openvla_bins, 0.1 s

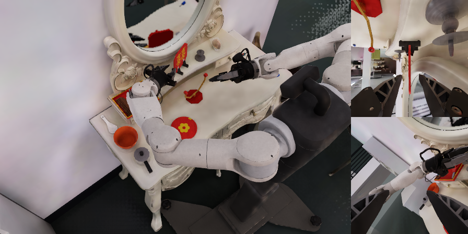R 167 -150 1203, -93 25 -26, -28 -4 96, 74. L -20 -226 1356, 46 -57 68, -88 -41 25, 34. Camera 1357, 0 -52 -85

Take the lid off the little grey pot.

128 128 128 128 128 128 232 130 128 130 128 129 128 112
